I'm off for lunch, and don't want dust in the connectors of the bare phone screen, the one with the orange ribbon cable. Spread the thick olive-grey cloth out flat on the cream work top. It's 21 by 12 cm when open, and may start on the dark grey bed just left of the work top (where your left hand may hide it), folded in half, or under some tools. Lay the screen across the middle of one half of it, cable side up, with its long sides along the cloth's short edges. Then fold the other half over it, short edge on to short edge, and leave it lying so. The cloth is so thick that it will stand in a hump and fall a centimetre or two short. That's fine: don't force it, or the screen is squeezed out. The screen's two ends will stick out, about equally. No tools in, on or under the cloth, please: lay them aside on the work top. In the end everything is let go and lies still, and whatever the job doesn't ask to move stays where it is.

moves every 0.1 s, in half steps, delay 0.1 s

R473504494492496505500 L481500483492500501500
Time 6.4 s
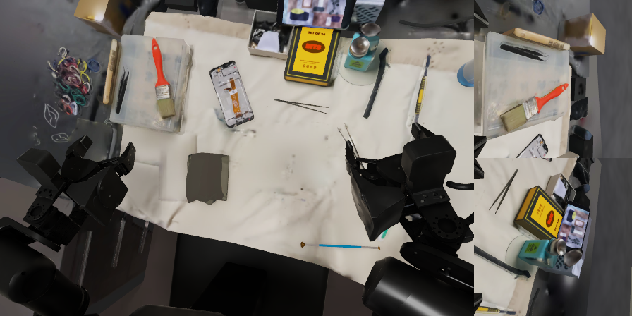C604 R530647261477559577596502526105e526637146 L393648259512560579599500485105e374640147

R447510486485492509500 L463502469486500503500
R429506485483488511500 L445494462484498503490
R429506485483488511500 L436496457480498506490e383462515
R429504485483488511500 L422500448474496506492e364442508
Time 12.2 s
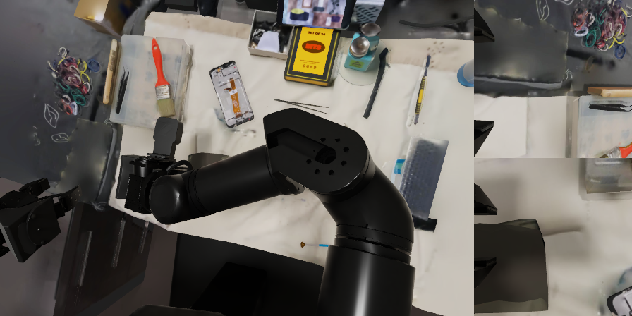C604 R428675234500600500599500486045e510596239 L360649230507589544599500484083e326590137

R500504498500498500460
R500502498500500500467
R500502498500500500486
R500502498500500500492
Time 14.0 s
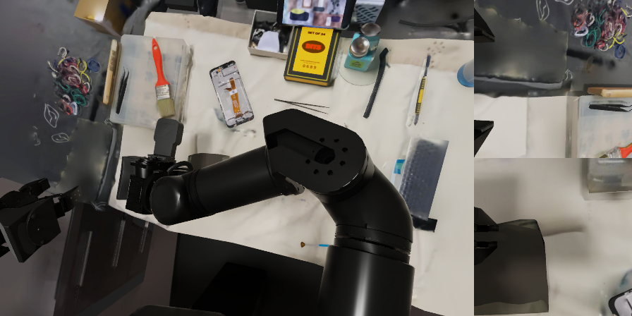C604 R428675233500600500599500487009e512595239 L360649230507589544599500484083e326590137

R527428506495498514492
R537428507498498524492
R550434504500498528492
R554440502500498530492
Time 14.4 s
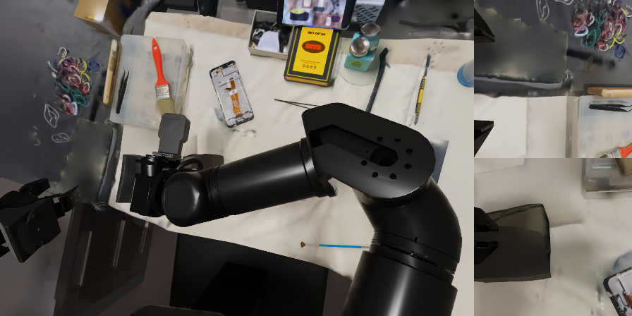C604 R434663233489599496599510489009e525591238 L360649230507589544599500484083e326590137

R562450501500498528492
R566458501500498526492
R546474502499500516492e578498450
R548488502499500516492e576502440
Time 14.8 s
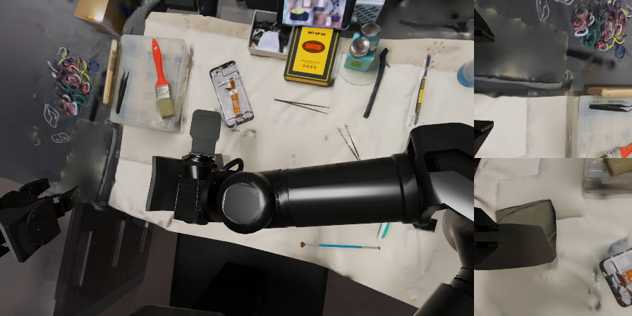C604 R446654232471596495595528490009e547587229 L360649230507589544599500484083e326590137

R558494498500496524492
R552498500501500516492
R552508502501500514492
R558514496502496522492
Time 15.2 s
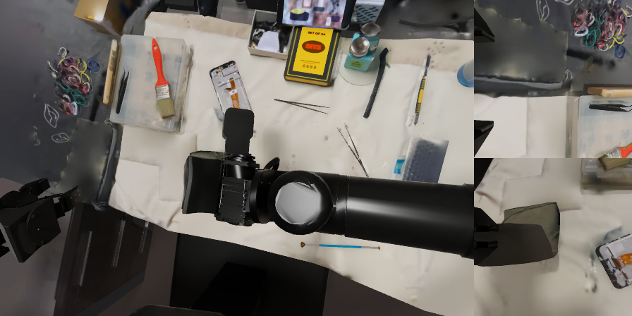C604 R455653232459591495591541493009e561585217 L360649230507589544599500484083e326590137

R554518502501500514492
R550528502501500514492
R550538500502498522492
R548536502499502512492
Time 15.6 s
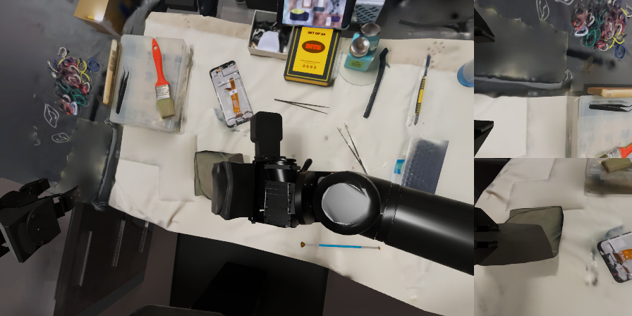C604 R463656231446584496584554497009e569583206 L360649230507589544599500484083e326590137

R540538501499502510492
R532540500504498520492
R532536500501500510492
R528530498498500506492
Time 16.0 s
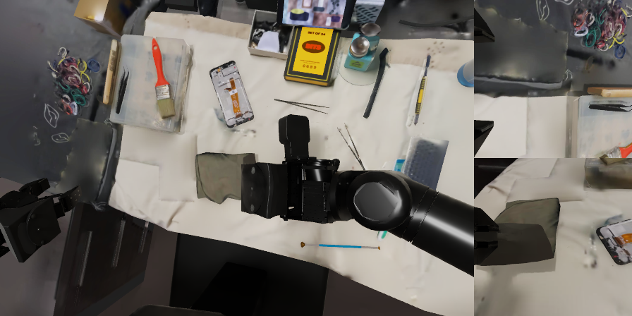C604 R470664231437578496578563498009e573583199 L360649230507589544599500484083e326590137

R522524500501500512492
R528532500501502510492e506512479
R524532498500500506492
R518526499500500506492
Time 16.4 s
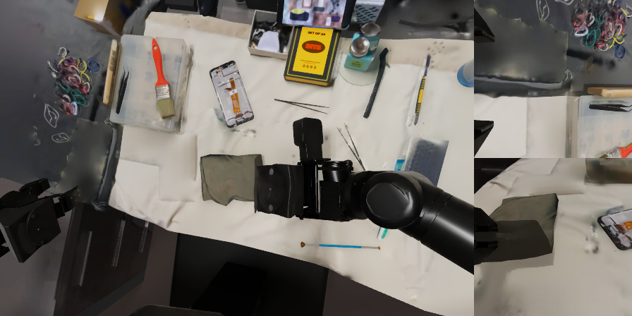C604 R473668231431573497573569499009e574584197 L360649230507589544599500484083e326590137

R514518501
R514518499
R512520497
R512522497500500498492
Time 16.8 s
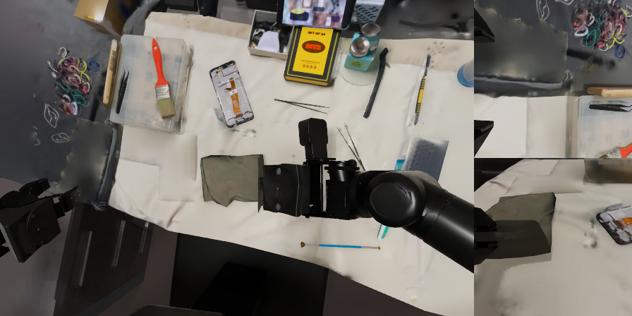C604 R474670231429570497571571500009e574585196 L360649230507589544599500484083e326590137

R512524495
R513524493500500498492
R515526493
R517528493
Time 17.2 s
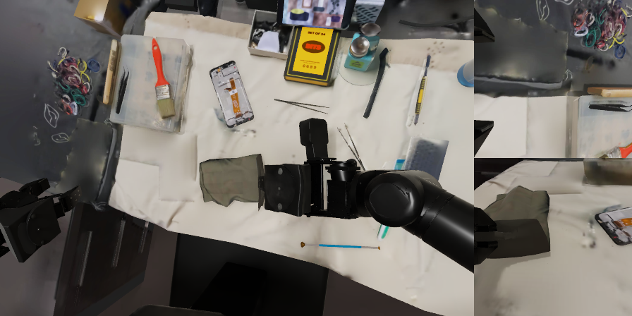C604 R474671232428569498569573501009e573586196 L360649230507589544599500484083e326590137

R517526493498500494518
R519526492498500494518
R517524491498500494515
R504504498500500498505
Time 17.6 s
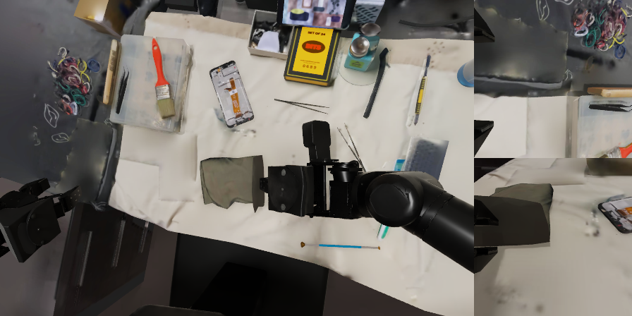C604 R476675231429570497570571500023e573586196 L360649230507589544599500484083e326590137

hold
hold
hold
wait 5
R518482503
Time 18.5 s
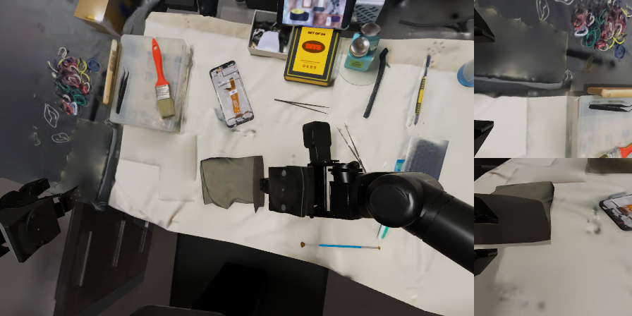C604 R477675231429571497571571500026e574586195 L360649230507589544599500484083e326590137

R534464503
R539452507501500488500
R533450510502500476500
R515454511504500472500
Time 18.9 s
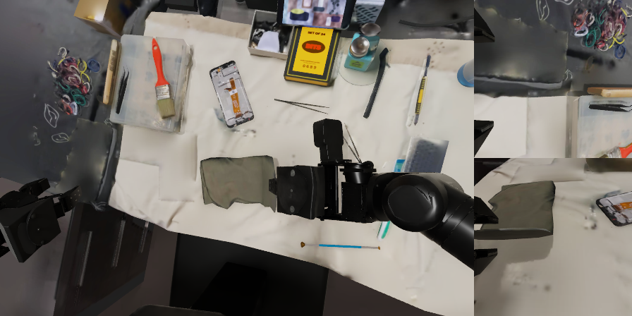C604 R483669231435576497576565500026e576582192 L360649230507589544599500484083e326590137

R507462510504500470500
R499468508502498470505
R497472510502498470505
R492482507503498484500
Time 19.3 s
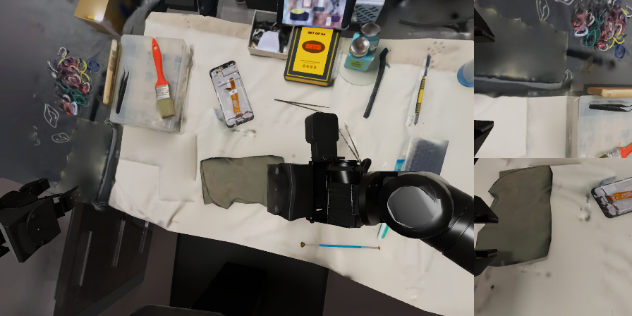C604 R486663232454589498589546500028e576579192 L360649230507589544599500484083e326590137

R490490503
hold
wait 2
R489502517502496496506
R480504532501494492506
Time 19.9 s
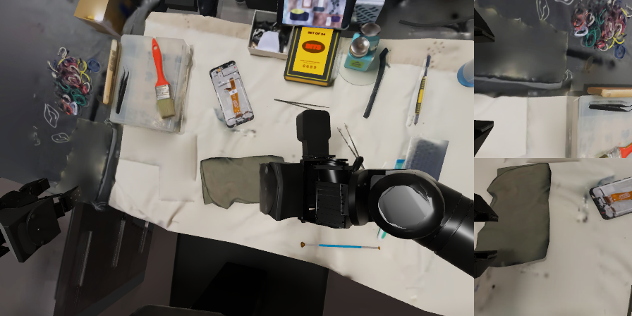C604 R485661233459591498591541501031e575579196 L360649230507589544599500484083e326590137

R468504551503490490515
R461504561503488486512
R464504557503490488508
R464504557505490488515
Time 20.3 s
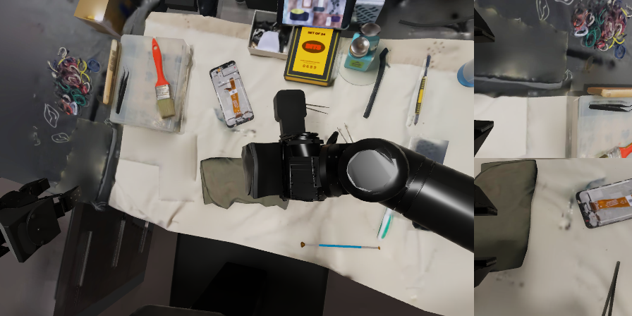C604 R479662242467594497594533508045e568582208 L360649230507589544599500484083e326590137

R465506561505488486513
R459504561503486486510
R461506563503488486515e433516563
R461508565503488486513e428516560
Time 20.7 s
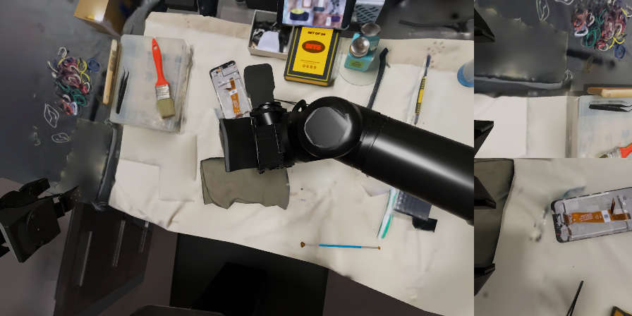C604 R472664254477597497596523517059e557584221 L360649230507589544599500484083e326590137

R459506563503490486509
R461506563503490486515
R461506565503488486513
R463508563503488484510
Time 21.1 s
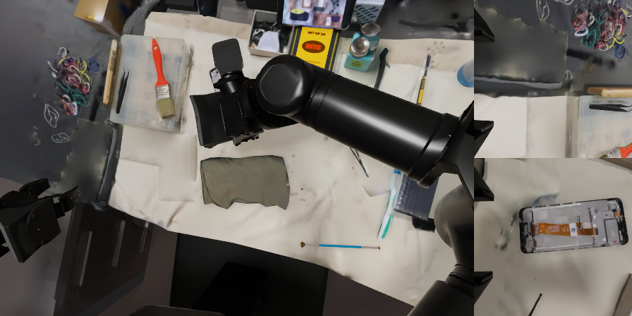C604 R464665266487599498596513525076e542586233 L360649230507589544599500484083e326590137

R464512559505490486514
R470518550503490488512
R477520542501492490508
R483516535501494490500
